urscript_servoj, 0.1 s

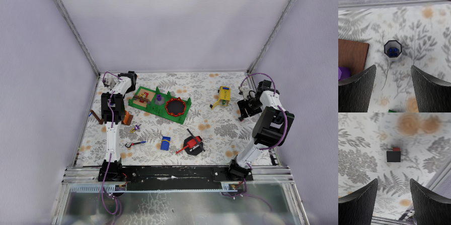R joints -23 104 76 -52 -10 -41, 323 -434 84, 24 9 -97, 34 -94 -1, 56. L joints -5 142 120 -71 -59 -93, 476 393 68, 5 86 -50, 100 -6 -1, 58. Camera -170 14 965, 51 2 -86, 0 -100 -2
servoj([-0.3937, 1.8167, 1.3332, -0.9078, -0.1706, -0.7141]) # right
rq_move(95) # right
servoj([-0.0935, 2.4861, 2.0893, -1.2453, -1.0265, -1.6218]) # left
rq_move(88) # left

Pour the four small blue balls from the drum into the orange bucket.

rq_move(98) # right
servoj([-0.0667, 2.5041, 2.0465, -1.1722, -1.0272, -1.6080]) # left
rq_move(89) # left
